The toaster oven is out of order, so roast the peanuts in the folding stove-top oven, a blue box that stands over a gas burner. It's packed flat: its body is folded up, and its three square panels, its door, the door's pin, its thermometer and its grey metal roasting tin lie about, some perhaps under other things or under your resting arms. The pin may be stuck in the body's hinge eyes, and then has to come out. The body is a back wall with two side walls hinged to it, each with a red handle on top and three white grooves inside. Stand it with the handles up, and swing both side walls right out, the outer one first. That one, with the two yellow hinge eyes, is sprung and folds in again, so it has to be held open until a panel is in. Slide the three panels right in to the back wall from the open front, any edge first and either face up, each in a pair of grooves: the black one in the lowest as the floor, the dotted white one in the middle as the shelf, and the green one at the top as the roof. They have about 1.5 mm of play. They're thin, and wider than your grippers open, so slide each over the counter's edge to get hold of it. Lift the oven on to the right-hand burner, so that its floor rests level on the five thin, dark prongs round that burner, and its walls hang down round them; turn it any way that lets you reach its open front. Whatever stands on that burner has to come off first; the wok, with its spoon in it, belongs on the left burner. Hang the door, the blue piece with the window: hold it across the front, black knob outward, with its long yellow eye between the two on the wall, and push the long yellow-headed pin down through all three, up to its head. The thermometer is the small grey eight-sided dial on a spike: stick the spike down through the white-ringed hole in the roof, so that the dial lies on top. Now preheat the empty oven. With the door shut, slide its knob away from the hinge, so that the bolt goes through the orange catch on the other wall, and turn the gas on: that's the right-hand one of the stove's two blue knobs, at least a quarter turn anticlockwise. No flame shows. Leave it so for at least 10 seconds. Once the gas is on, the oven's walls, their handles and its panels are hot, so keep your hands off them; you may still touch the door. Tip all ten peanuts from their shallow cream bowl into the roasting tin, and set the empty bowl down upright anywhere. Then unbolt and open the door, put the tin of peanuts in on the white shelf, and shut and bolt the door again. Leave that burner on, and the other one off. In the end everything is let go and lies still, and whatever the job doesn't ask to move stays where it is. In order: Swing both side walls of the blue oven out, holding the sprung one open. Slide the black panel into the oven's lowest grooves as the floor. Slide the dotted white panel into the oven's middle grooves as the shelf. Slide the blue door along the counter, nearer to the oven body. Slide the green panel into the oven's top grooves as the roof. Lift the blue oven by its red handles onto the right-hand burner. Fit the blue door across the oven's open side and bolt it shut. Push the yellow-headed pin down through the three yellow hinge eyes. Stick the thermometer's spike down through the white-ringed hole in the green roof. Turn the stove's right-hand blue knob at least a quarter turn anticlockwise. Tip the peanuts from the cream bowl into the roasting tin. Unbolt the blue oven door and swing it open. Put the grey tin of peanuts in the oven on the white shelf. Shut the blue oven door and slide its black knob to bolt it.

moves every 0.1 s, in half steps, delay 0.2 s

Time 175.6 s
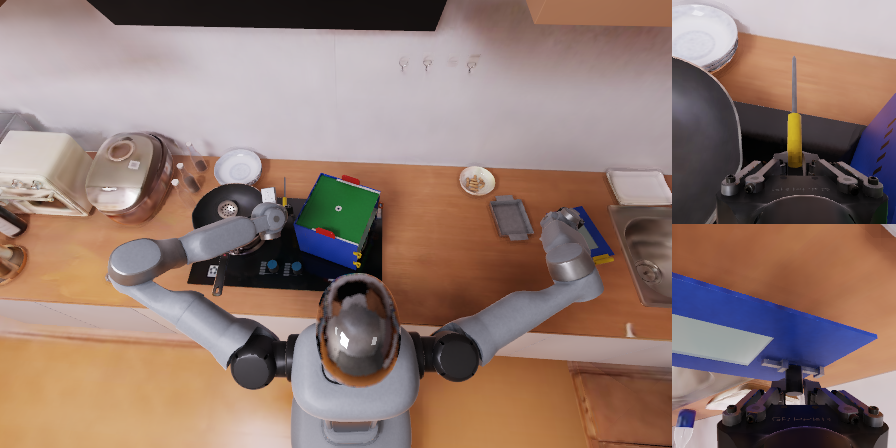C560 R719796423564557552437499578018e634698320 L444777423499579562599493509015e376682322

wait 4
R470466496500496515490 L499454487
R440434492502492532490 L498410477
R435426496505492533490 L504420493509510505490
R437444495503492528490 L504460499512516510490
R440456493499494525490 L503482497511518511490
R463472500501496513490 L502488499507510506490e489514489
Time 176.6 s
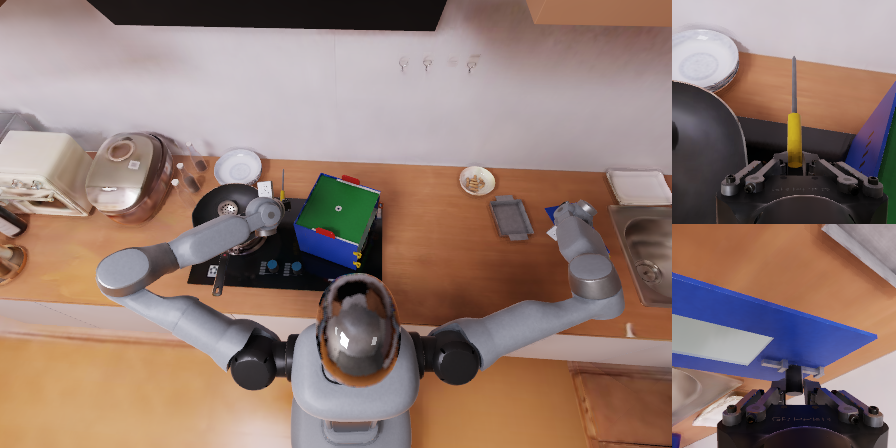C560 R707784421547569555435485575018e637691309 L444763421500576565600497504015e373681316

R458476501502496515490 L503490497507510506490e489514489
R441480490498494522490 L504480501512516510490
R433466494499494525490 L504478499511518511490
R454476500500496515490 L502490499506510508490
R453486497500496515490 L502490501507510506490
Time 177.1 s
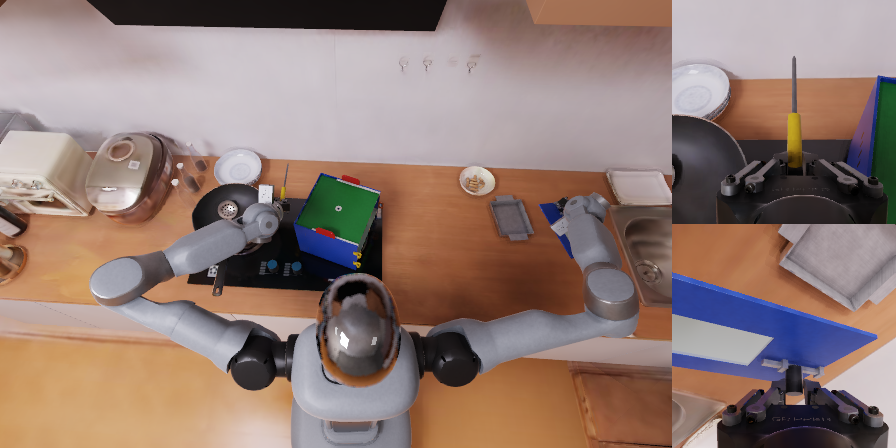C560 R694776419532577555436474573018e639689299 L444758421503569572599506490015e370683312

R434492490496496522490 L501482502511514511490
R426484492497494524490 L502480501513516512490
R451486499500494515490 L505490497507512506490
R449496496498498514490 L501492496506510508490
R432502489494498521490 L501480502511514511490e496494484
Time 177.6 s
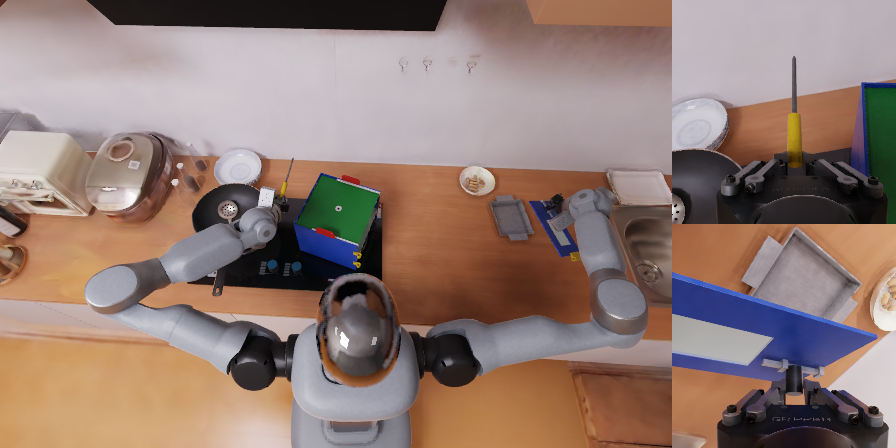C560 R681772418518581556439465571018e640689294 L445754421506564577597514480015e368685308

R419496492495494524490 L504480499511516511490e495494480
R449496496498496514490 L500488500508510508490
R447498496498498516490 L501490498508508508490
R430502491496498522490 L502484501511512511490
R421500492496498522490 L504482499511516511490
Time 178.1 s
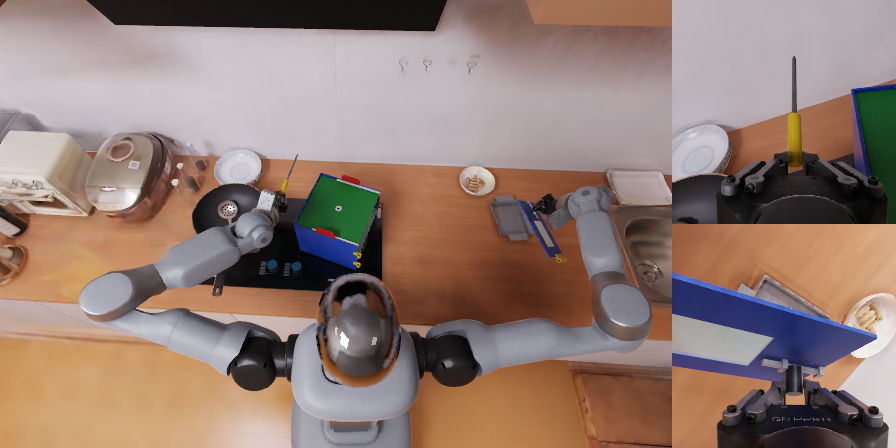C560 R667772415504585552445458572018e640689292 L445748422509556582592526472015e367685304

R445500495498498514490 L501490498506510508490e499492483
R446502493496498513490 L501488498508510508490e500486485
R432504489494500521490 L504482499513514512490
R422502491494500521490 L502482499513514512490
R448500494496500513490 L502490499506510508490
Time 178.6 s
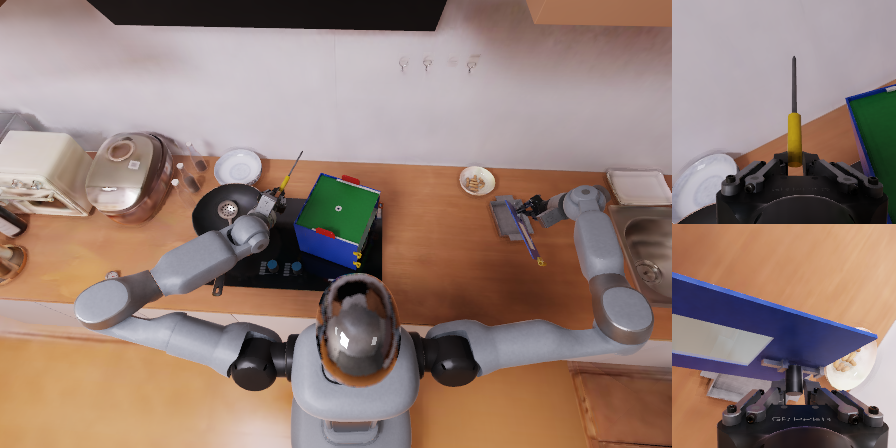C560 R651773413489586549453451574018e640690291 L446743422514548586585539465015e366685300

R446500493496500513490 L502488499506508508490e501486488
R434502492495502517490 L502482499511512511490e500486484
R420502490494502521490 L505480497513516514490
R444502491496500513490e505516495 L503490497508510508490
R446502491496502513490e507522491 L503490497508508508490
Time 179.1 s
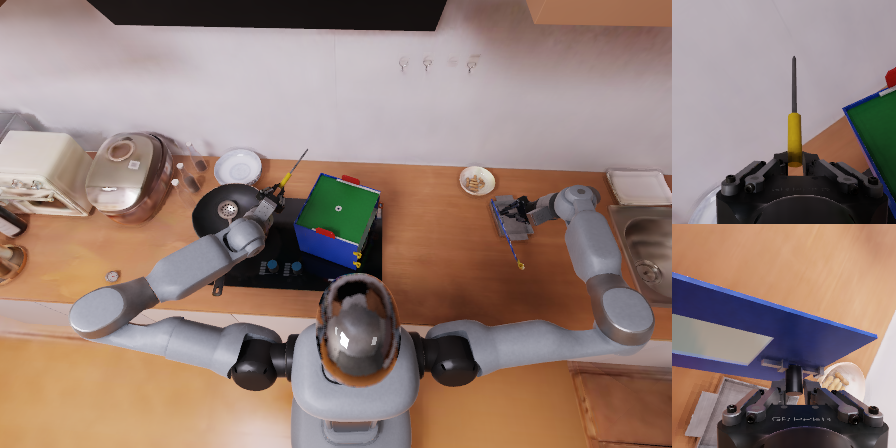C560 R637772412478586547463448577018e640690290 L447738422519542589577549460015e365686296

R429500493497506520490 L507486496511512511490e500492485
R419500492497504520490 L507484496513514512490e501488482
R444502493496500513490 L505490497508510508490
R444502491496502513490 L505490497508510508490
R432502489496508515490e505524489 L507484496511512511490
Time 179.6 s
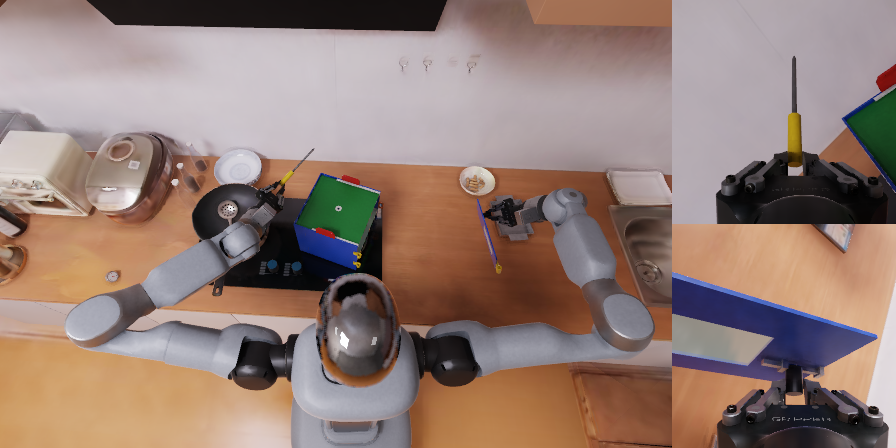C560 R621773409466583544475447581018e642694288 L449734421525535590567561458015e364686292

R418502488495508519490e508530488 L510484494511514511490e499496483
R440498492498502514490 L507490496508510508490e503488488
R444500493499504512490 L505492495510508509490
R430500491498510516490 L512488493513512512490
R416500487497508518490 L513488489511514511490
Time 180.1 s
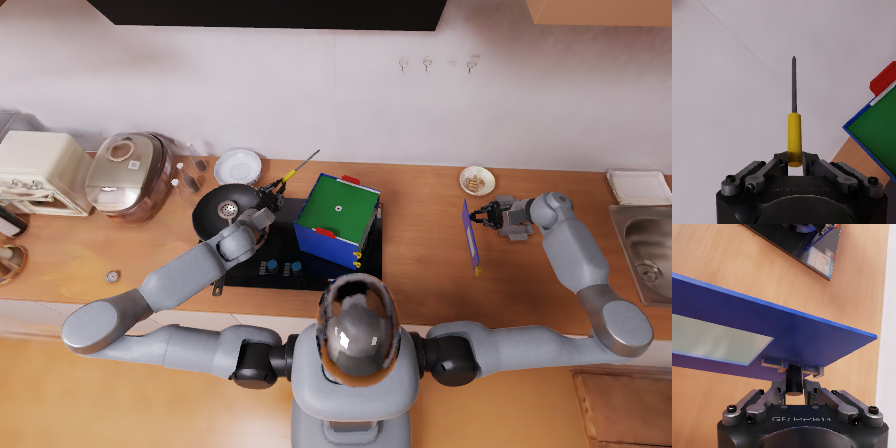C560 R607773408460580545489447584018e643698286 L451729421531528591556572459015e364686288

R441500490499504512490 L508492494508510508490
R443500490497506512490 L508492494508510508490
R429500493498512516490 L513490491511512511490
R418502489498512516490 L513488491513514512490
R441502490499506512490 L510496493508510508490
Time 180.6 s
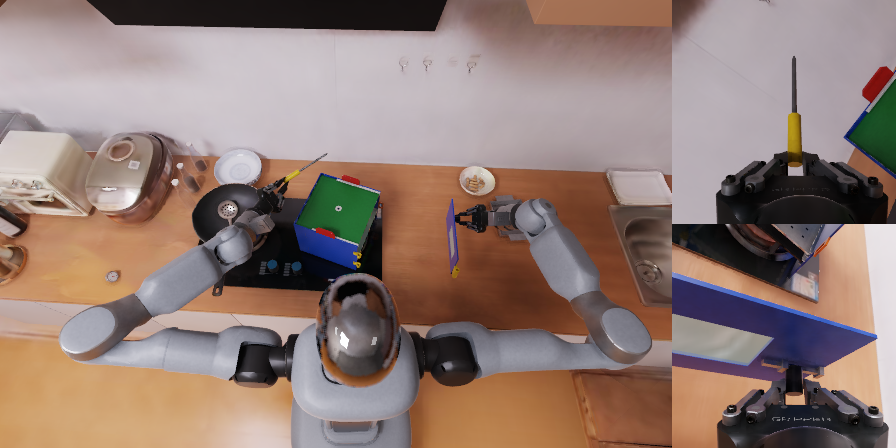C560 R592773406455576547504449586018e643703285 L454725419539522590544581461015e363687285

R440504492499506510490 L508496494508508508490
R430506499498514514490 L515492490513512512490
R415510493498514514490 L516492488513514514490
R444508493498508508490e500496508 L510496493508510508490
R441510494498506508490 L510496493508510508490
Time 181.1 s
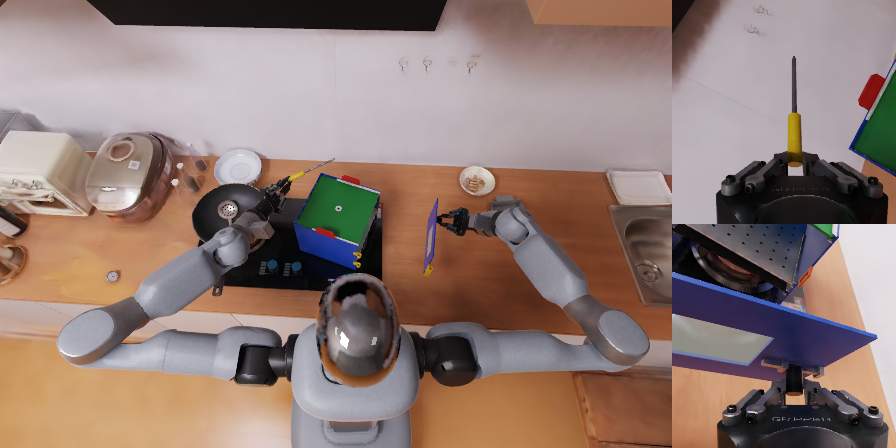C560 R576774407453570553522451585018e643704285 L458723416547516587532589466015e363686283

R432508506501514511490 L513496489511512511490
R419516498499514510490 L513496489513512512490
R441514494498508508490 L508500494508508508490
R444516499499504504490 L513500491509510511490
R434516513501506504490 L520496487517516515490
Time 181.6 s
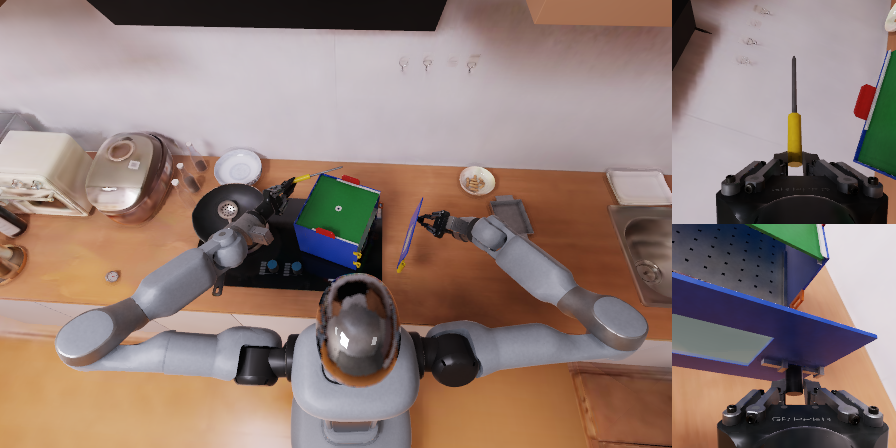C560 R562776407453567558535454582018e642697292 L462721413554512583521594472015e364684282

R437518503499502504490 L516500488513514512490e498504499
R438520506498500501490 L516504486515516514490
R434520515499502502490 L526500480520520518490
R436518513e472484569 L526502480522520519490
R444522507 L529504479522522519490
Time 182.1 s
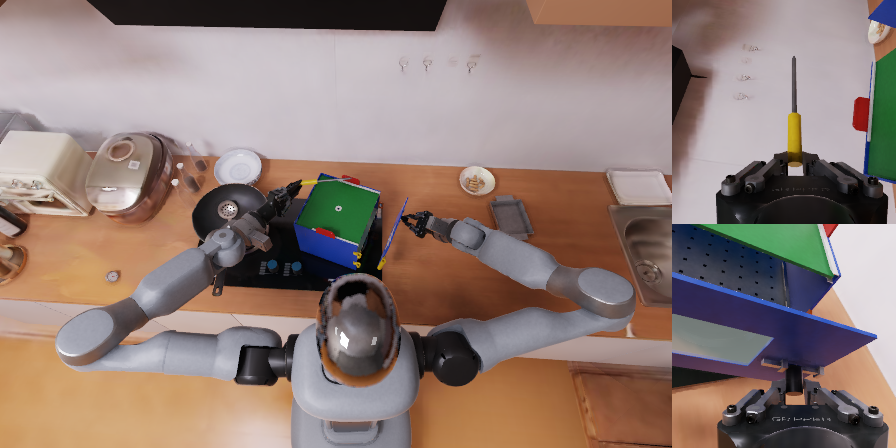C560 R548779413455565561541455579018e637689306 L468719409565508575504599487015e364684283

R459514507 L529502479522522519490
R471508506 L527502478522522519490
R484504504 L527502476521522520490
R492500500 L527502478521520520490
R496498499 L529500477523522521490
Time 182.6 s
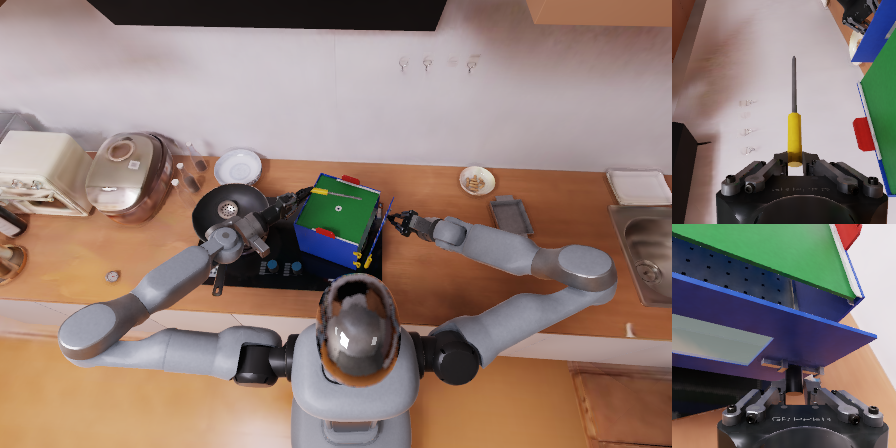C560 R539783415455566560541455580018e632687317 L477720402579506561485598509015e364684286

R496498499 L529502477523522521490
R496498499 L527502478522520519490e502498515
R496498499 L528504475522522519490e502496515
R496498499 L526502474521522520490
L525502476521520520490
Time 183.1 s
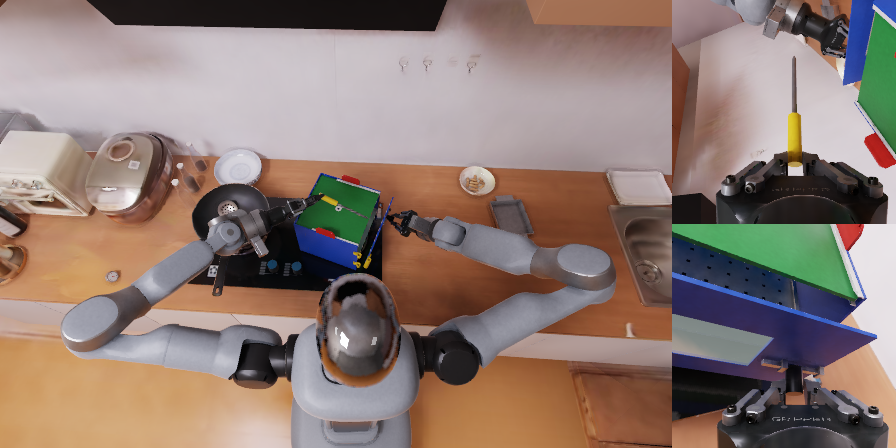C560 R539783415454566560541455580018e632687317 L485719395589510545472590535015e365681289

L527502476523522521490
L526504474523522521490
L525502476523522521490
L526504474521522520490
L523504475521522520490
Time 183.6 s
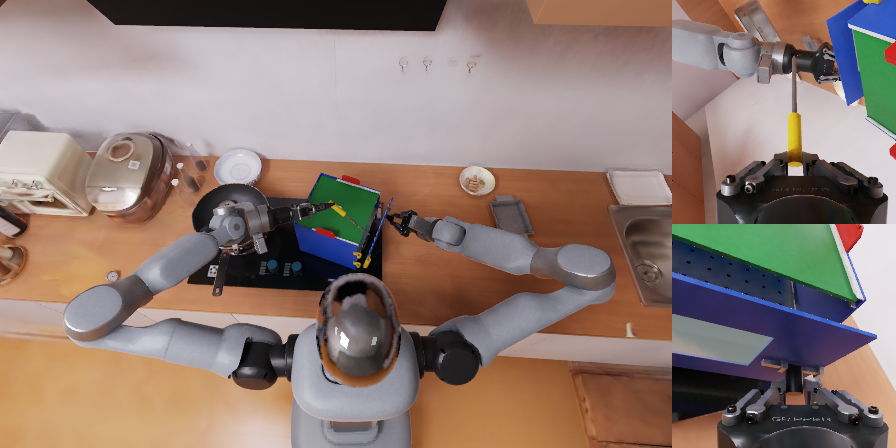C560 R539783414454565560541455580018e632687317 L492719387594519530466573559015e369675294

L523504475521522520490
L523504477521522520490
L523504475523522521490e516478517
L523504475524522519490e516480517
L524502473522524519490
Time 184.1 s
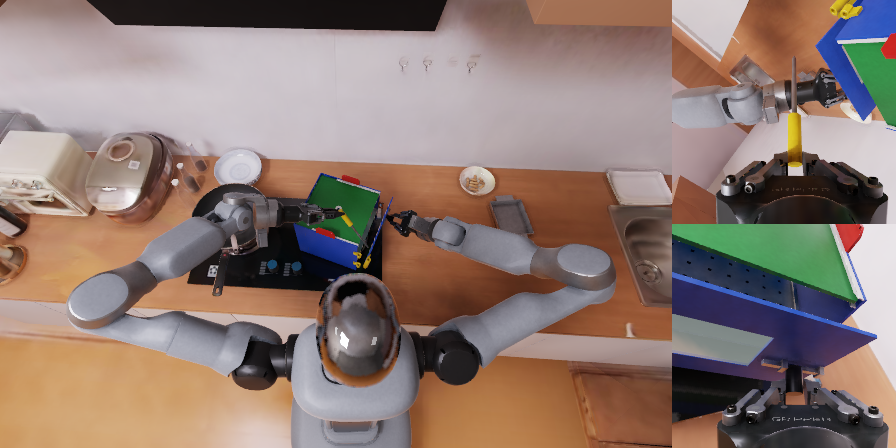C560 R539783414454565560541455580018e632687317 L499720380593532515469552580015e374667298

L523502477522524519490
L522500479522524519490
L523502477522524519490
L523502477524524519490
L523504477522524519490
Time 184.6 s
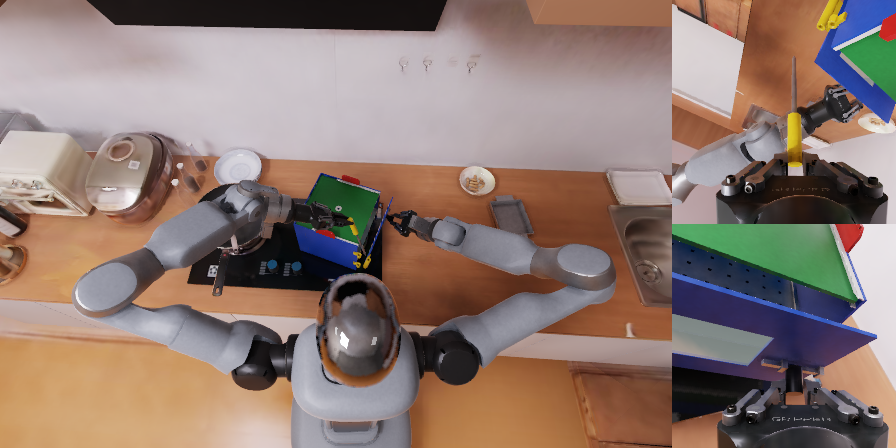C560 R539783414454565560541455580018e632687317 L505720373589546502482530594015e380660302

L523502477522524517490
L521502477522526517490e527478516
L521502477520526516490
L516502486519524514490
L513504491517522513490
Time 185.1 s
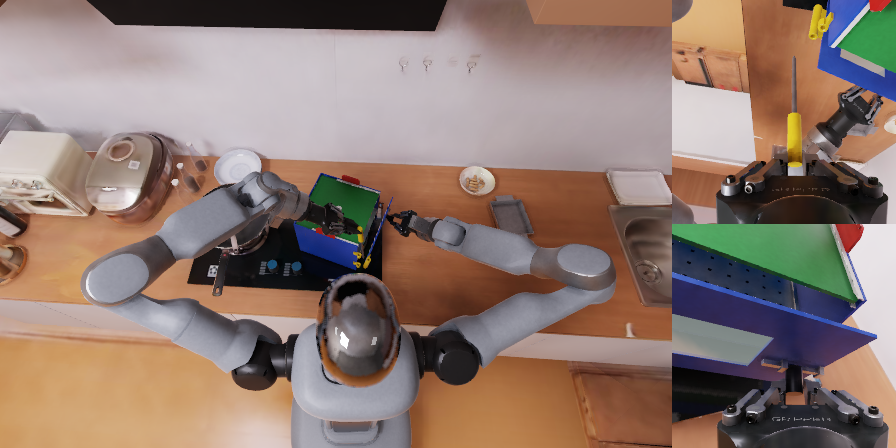C560 R539783414454565560541455580018e632687317 L511721366581559494500510600015e387653305

L508508502509510507490
L503510511
L495518517
L494520523
L494518521
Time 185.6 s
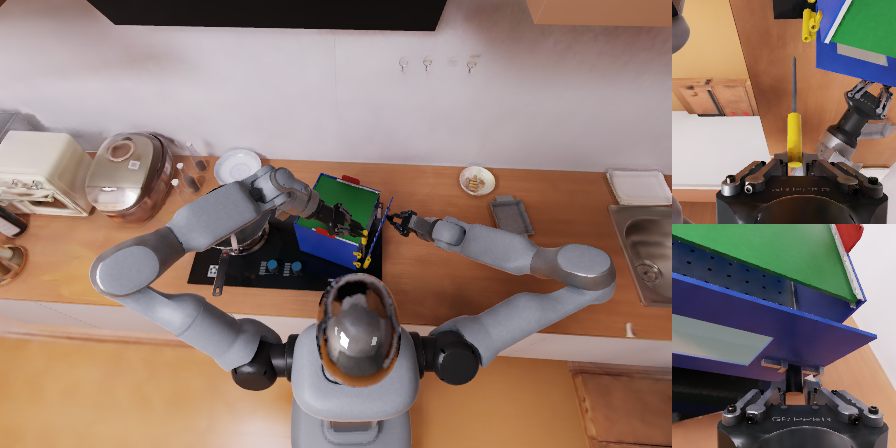C560 R539783414454565560541455580018e632687317 L513723365576565490512501599015e392650309

L495514517
L494512515
L494512515
L494512515
L496512513
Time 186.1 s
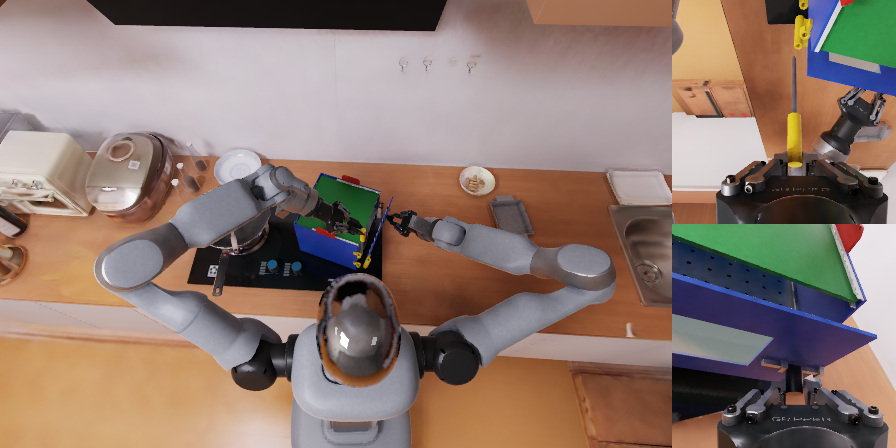C560 R539783414454565560541455580018e632687317 L512725368576565490512501599015e393651311

L497512512
L496508507
L496506505
L496504505
L496504505
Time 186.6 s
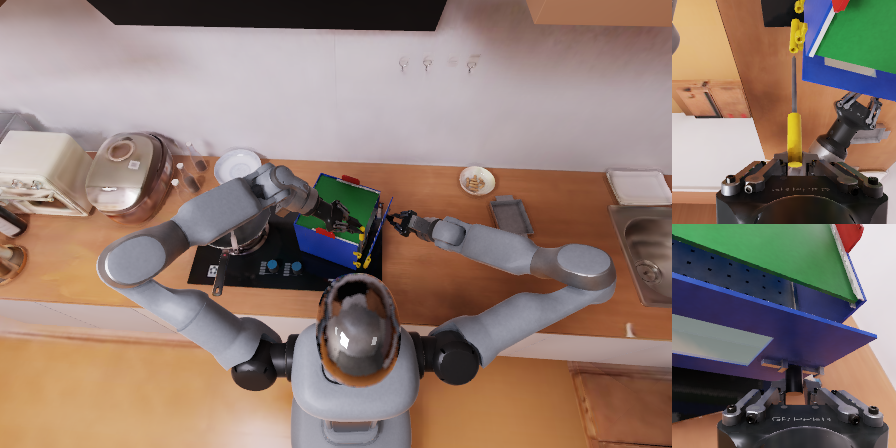C560 R539783414454565560541455580018e632687317 L512727371576565490512501599015e393651313

L497504503
L497504503
L497504503
L497504503
L497504503
L497504503
L499504502
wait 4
R493500502 L499504504
R488498505498498501490 L498510508
R484498506 L497512510
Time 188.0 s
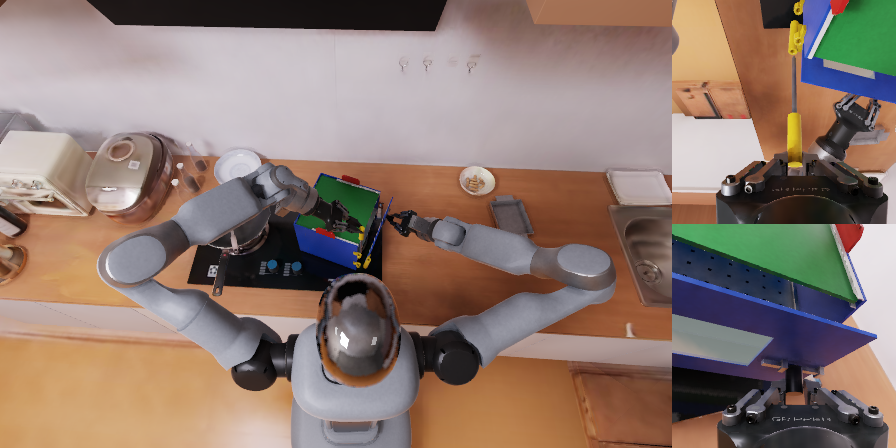C560 R538783415454565560541455580018e632687318 L512728371575565490512501599015e393651313

R489498511 L498510508
R490500507 L499510504
R494502507 L499512502
R496506505 L498514499
R498512506 L499514498
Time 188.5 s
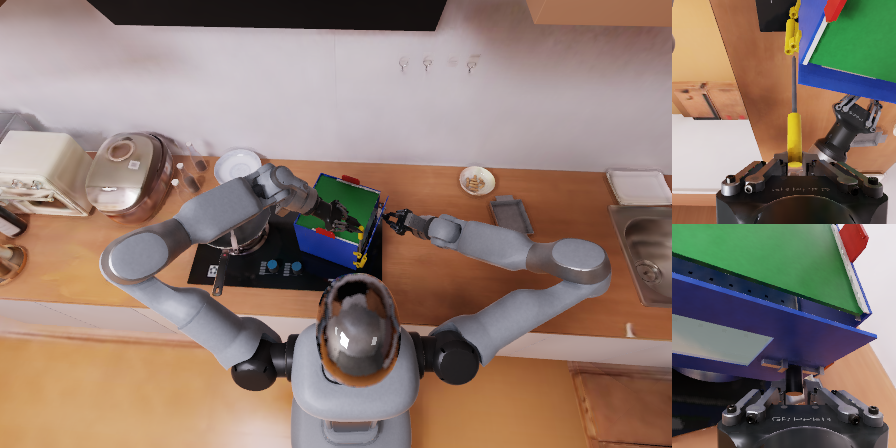C560 R535782415453566559540456581018e630686321 L511730373576565491511501599015e394652315

R501508504 L501508498
R503502503
R499500504499500496490
R494500507496500491490
R495498505498500493490
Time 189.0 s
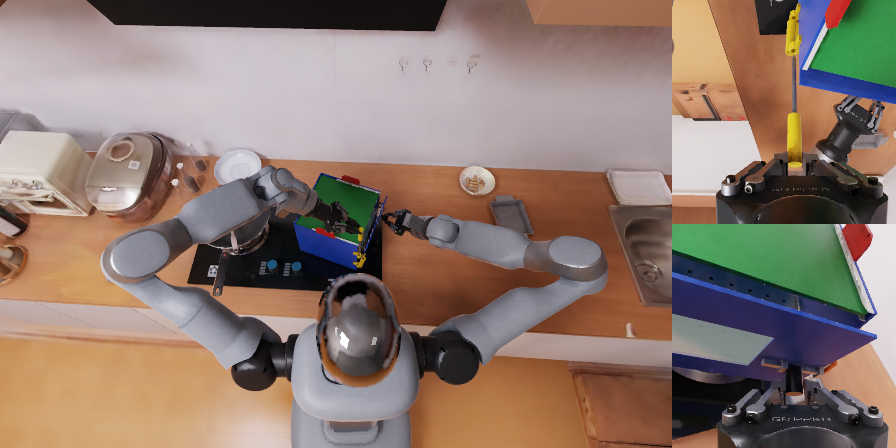C560 R534784416453566559540456581018e629686323 L511732373575565491511501599015e394652315

R494496507498500493490
R494498507496500491490
R494494507500498492490
R496494507498500493490
R496496507496500491490
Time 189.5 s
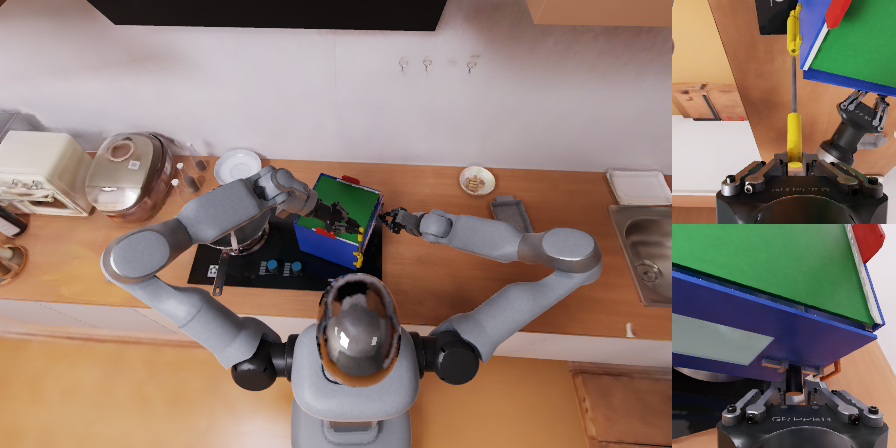C560 R532784416458571557536456582018e625682327 L511732372575565490511501599015e394652315

R493492509500500494490
R498494506
R503498503
R503498503
R501498502
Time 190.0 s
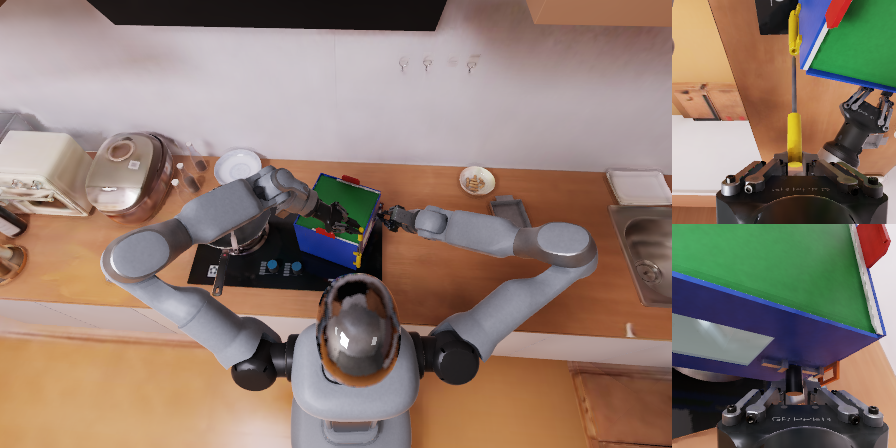C560 R531783417461574556535456583018e622680329 L511732372575565491511501599015e394652315

hold
R501498502
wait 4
R501498502 L500502500
R502496501502500499490 L498504499502502501490
R502496501 L498506499
R499498496 L498506501
R499500496 L498504501
hold
hold
hold
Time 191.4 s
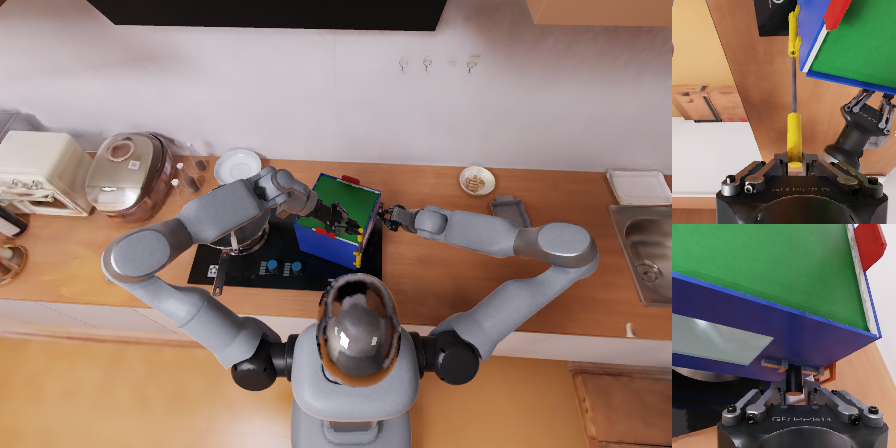C560 R531782417462573556535455582018e622680329 L511733372575565490512500599015e393653316

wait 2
L499502502499500498490
L499506502
R499500498 L498508501
L500506500
L500506500
L500508500498500499490
L500510500
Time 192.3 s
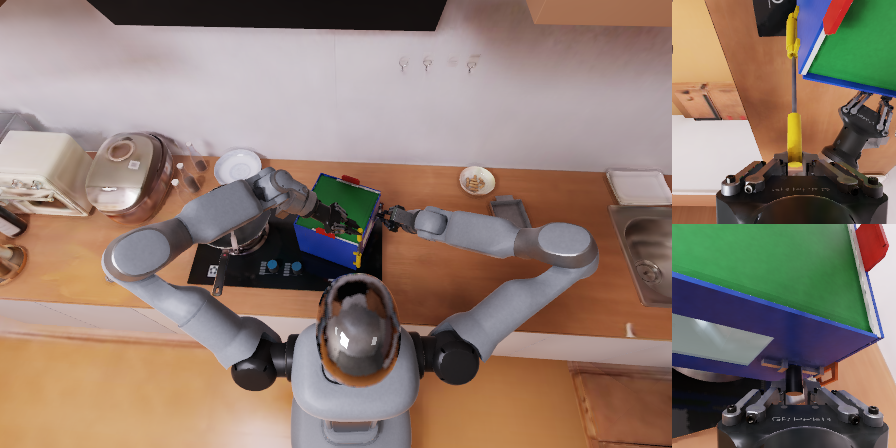C560 R531782417462573556535455582018e622680329 L511734373576564490512501599015e393653317

L500512500
Re493488502 L500508500
Re493488502 L501504498
hold
hold
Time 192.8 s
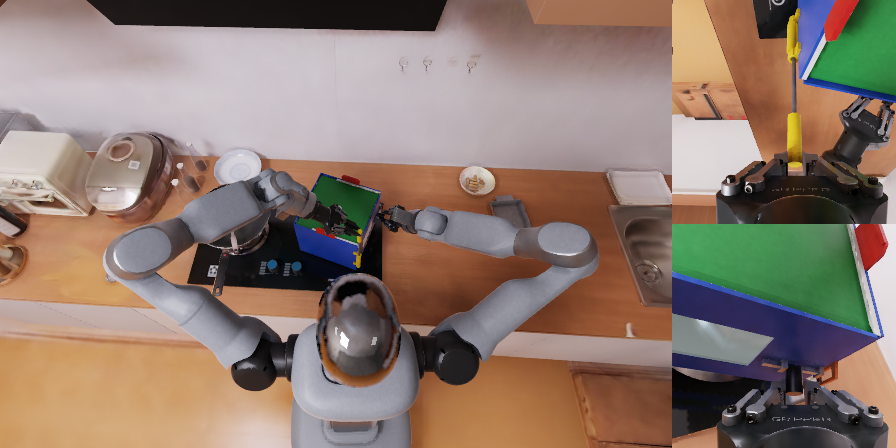C560 R531782417462573556535455582018e622679329 L511736373576564490512502599015e393654318

hold
L501508498
L501516498499500502490
L501522498
L502522499
L501542498
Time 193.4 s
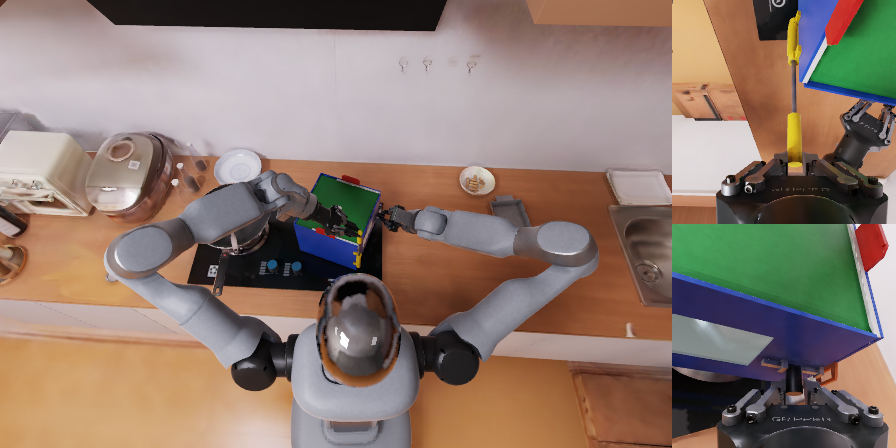C560 R531782417462573556535455582018e622678329 L511739373576564490512502599015e393655319

L501560498
L499566498
L498552499
L498542499
L496532501
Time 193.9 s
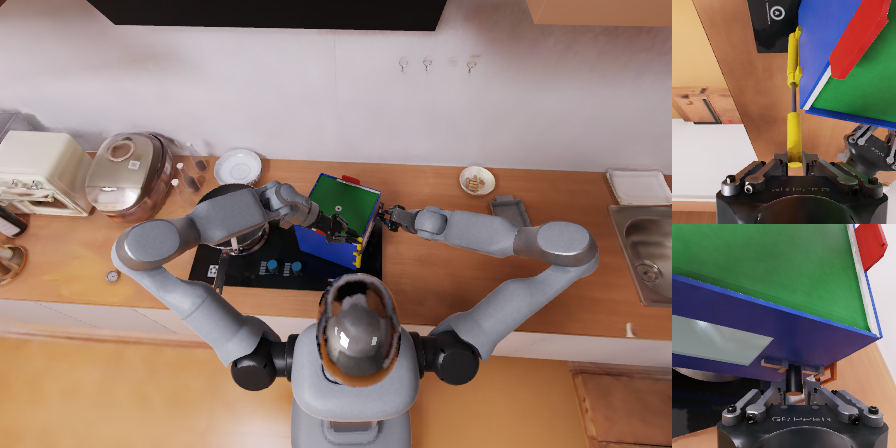C560 R531783417462573556535455582018e622678329 L512750373576564489513501599015e394657324

L491540502498498506490
L491538502498498506490
L491540504498496506490
R496500499 L489534503498498506490
R497500497 L487534503498498506490
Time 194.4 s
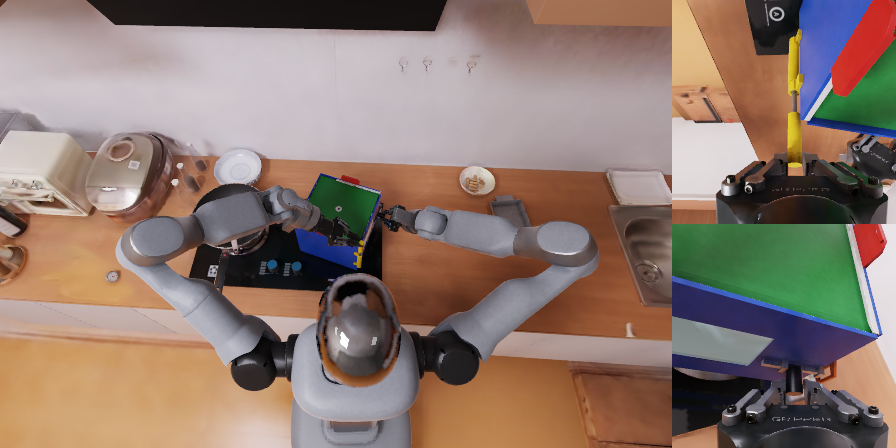C560 R532783417462573557535455582018e622678329 L513754372577563489513501599015e395659326

R497500497 L489528503
L491526504
L493526504
L493526502
L493520502
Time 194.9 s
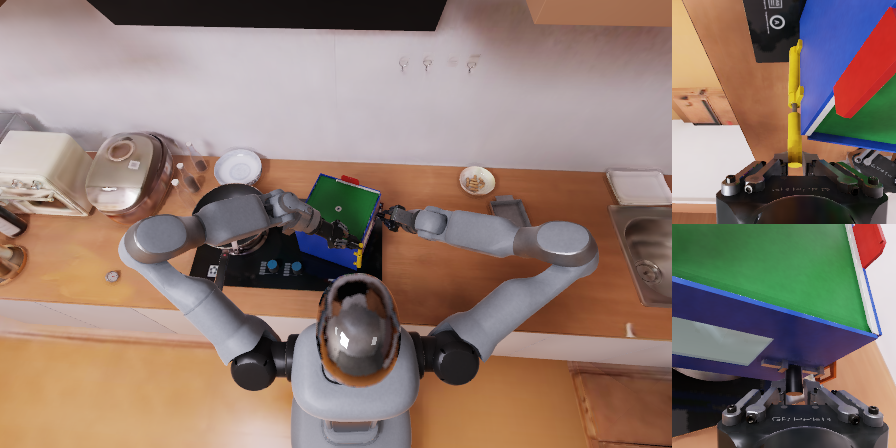C560 R531782417462573557535455582018e622678329 L512758372576564489513502599015e395660328

L493514502
L493512502
L493512502
L493510502
L493510504
L493510504
L493510504
L493510504
L493510504
L495510505
L495510505
L493510504
L493510504
L495508505
L495506505
L495506505499498502514
L495506505499498502507
L495506505
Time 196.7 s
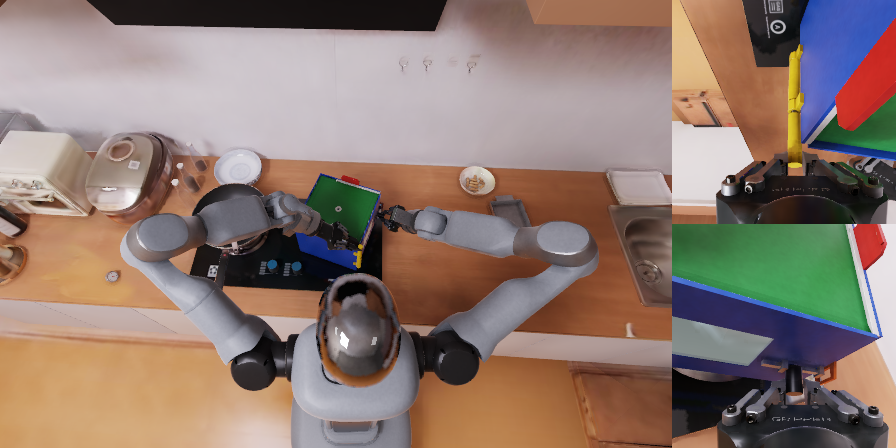C560 R531782417462573557535455582018e622678329 L512760372576564489512502599016e395660329

R503500503 L496502505
R503500503 L497502503
R503500503 L497502503
R503500503 L497502503
R503500503 L497502503
R503500503 L497500503
R503500503 L497496503
R503500503 L497496503
R503500503
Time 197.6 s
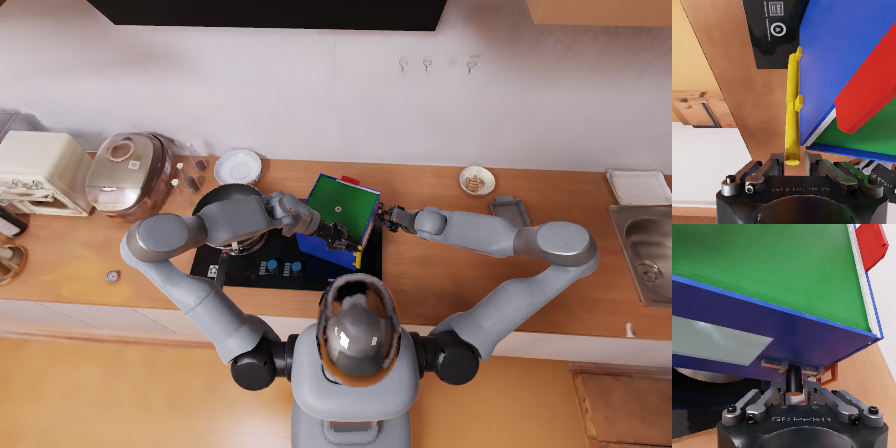C560 R530783416461573556535455582018e622678329 L511760372576565490512502599021e395660328

R503500503
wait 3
R504500507 L482476503
R505500512 L463452504
R505500512 L461448506
R504502514 L449466502507498506540
R506502516 L435480501513496514540
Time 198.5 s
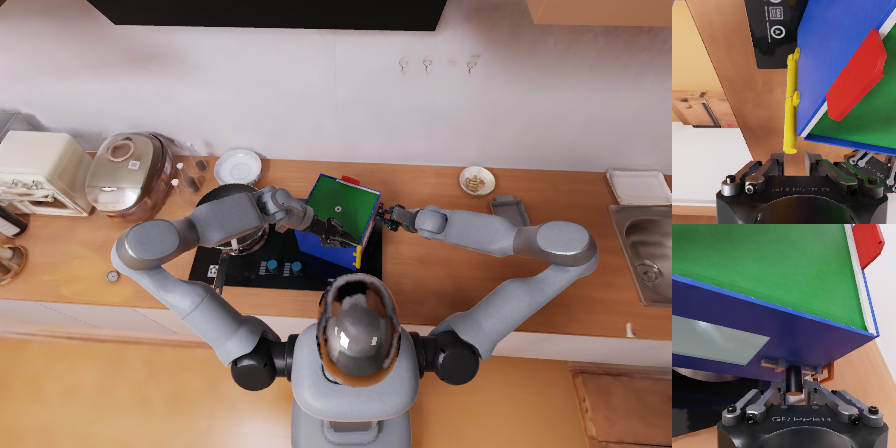C560 R531783418462573556535455582018e621678329 L505753374576565490511502599021e391659321

R505502512 L460490493510498509529
R504502509 L459496491510498509510
R504502509 L440500492514496516500
R503502511 L433494494516494517500
R502502507 L461498489510498509500
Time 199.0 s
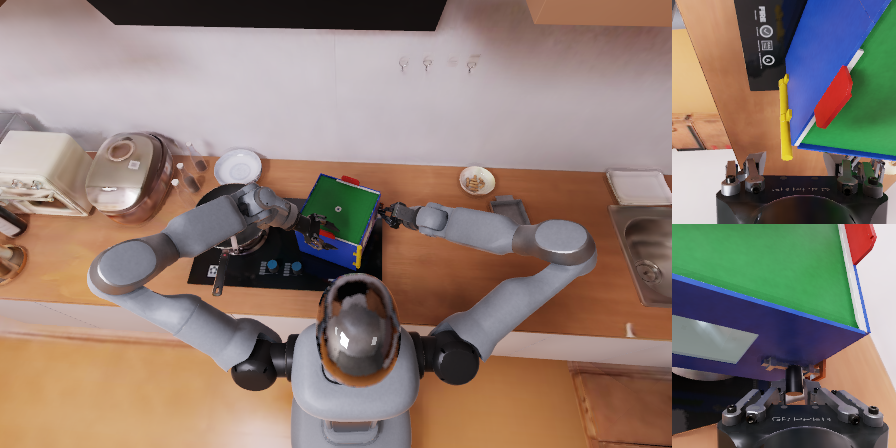C560 R532783421461573556535455582018e621678330 L489749375568574502507491599061e385657308

R501502504 L459500491510498509500
L440500493513496514500
L433496494514494516500
L459500491509496511500
L459500491509496511500
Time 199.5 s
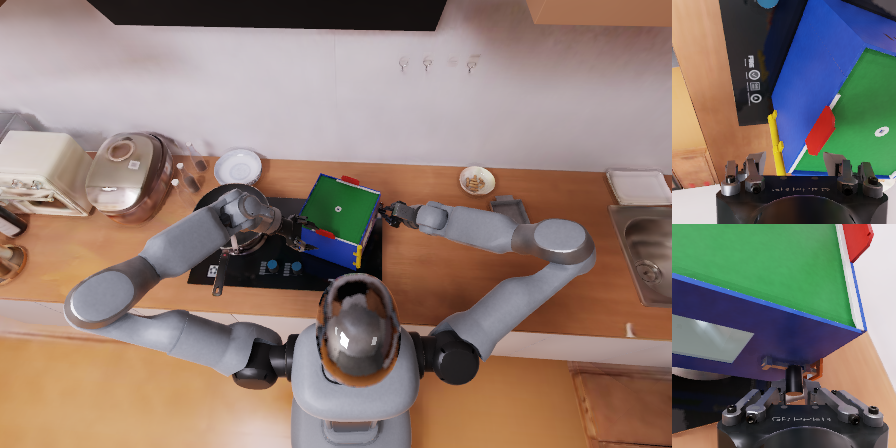C560 R533783421461573556535455582018e621679330 L474748376558580515503480598061e380658292

L440502493513494514500
L433498494512492516500e484518437
L458502493507496510500
L460502493508496508500
L440504493511494513500
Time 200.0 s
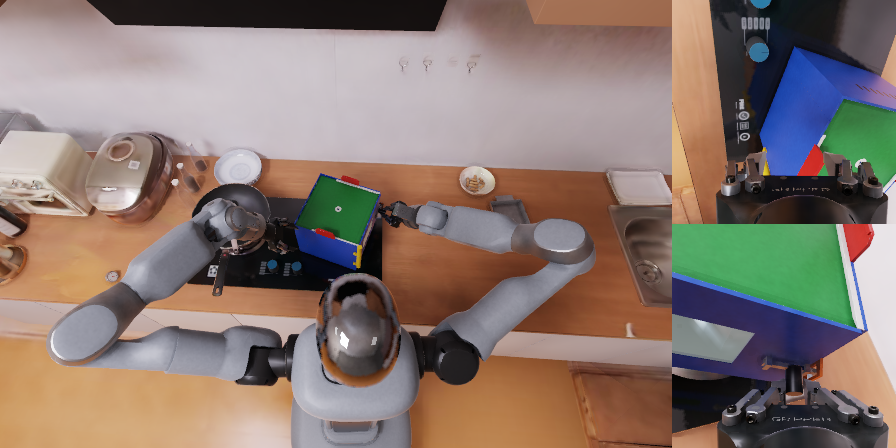C560 R533783421462573556535455582018e621679331 L460747375547584526500470595061e377661278

L433502494512494516500
L457504492507496510500
L456504494506496510500
L439506495508494515500e521486456
L431504495510492515500e527482449
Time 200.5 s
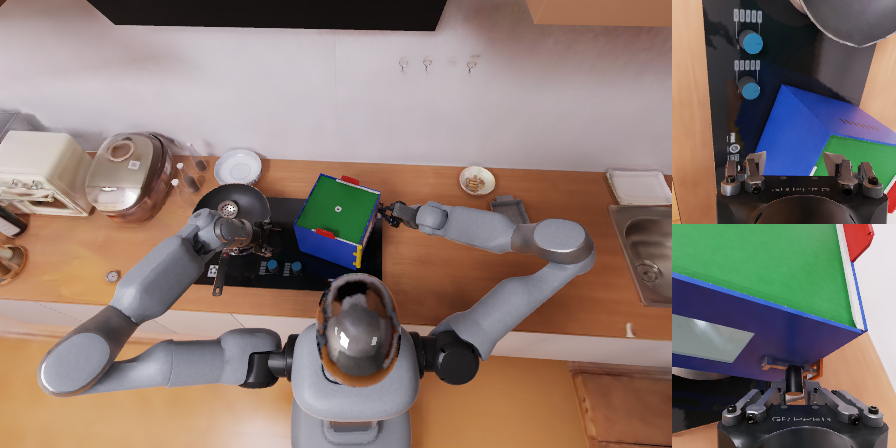C560 R533783421462573556535455582018e621679331 L445747376536586536498462592061e377662266

L456506494506494510500
L458506494504496509500
L441508496507494512500
L430506497509492513500
L456506494504496509500
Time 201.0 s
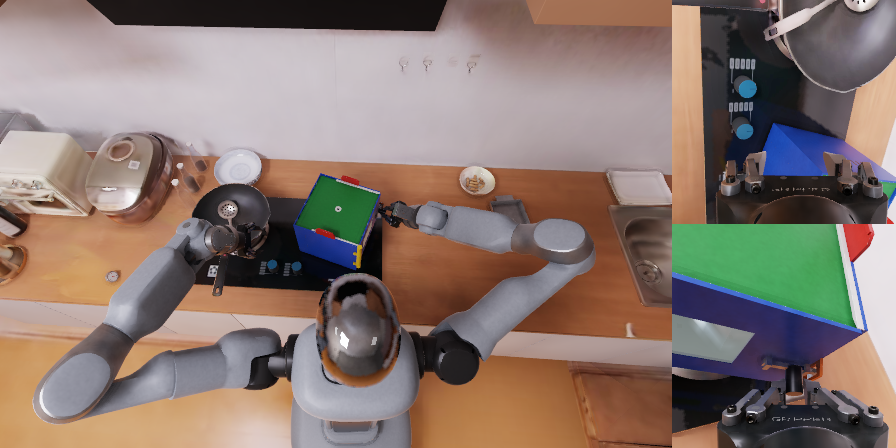C560 R533783421462573556535455582018e621679331 L429748376524586545496454589061e382659257

L457506496502496509500e521484485
L440508498505494512500e526480482
L428510498504492514500
L455508496502496509500
L455506498502496509500
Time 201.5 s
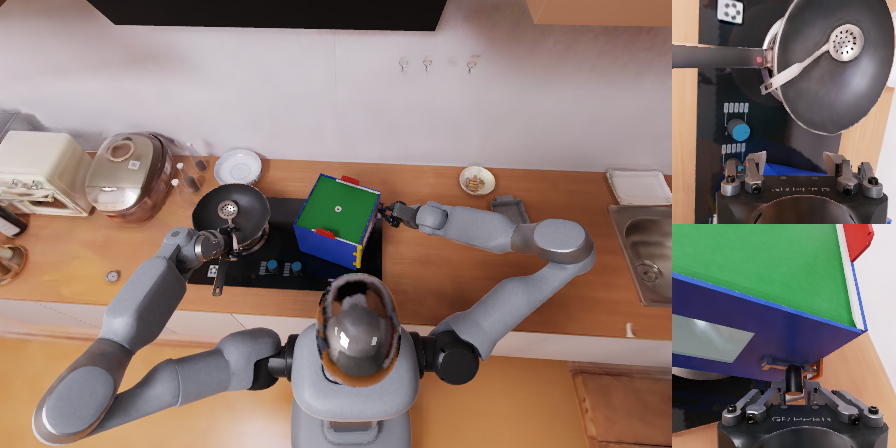C560 R533783421462573556535455582018e621679331 L413750376512586550496450587061e386657251

L440508500503494511500
L430510499503492511500
L455508498502496507500e517484499
L455510498500496508500e517480505
L439514495497496510500
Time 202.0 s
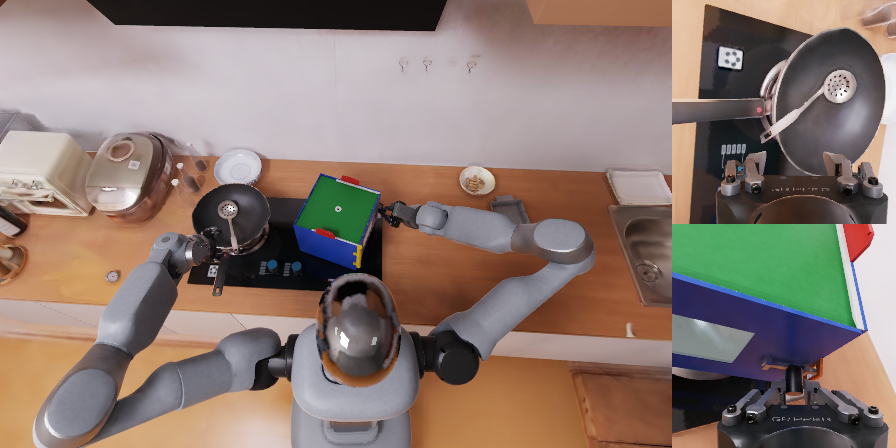C560 R533783422462573556535455582018e621679331 L399751376503585553495447585061e389656249

L430516497499494510500
L452510499500496508500
L455512496498496508500e510482515
L438516497497496510500e511480522
L429520495495494511500
